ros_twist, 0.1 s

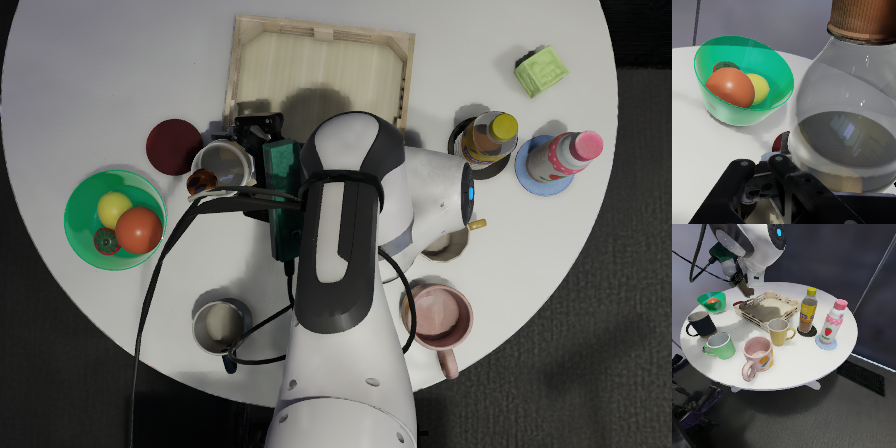R 666 113 191, 15 86 -50, 92 6 39, 67. Camera 539 -33 1078, 5 -1 -100, 2 -100 1

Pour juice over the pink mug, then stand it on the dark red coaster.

twist: {linear: {x: 0.046, y: 0.118, z: -0.027}, angular: {x: 0.24, y: 0.40, z: 0.01}}
gripper: {position: 0.027}
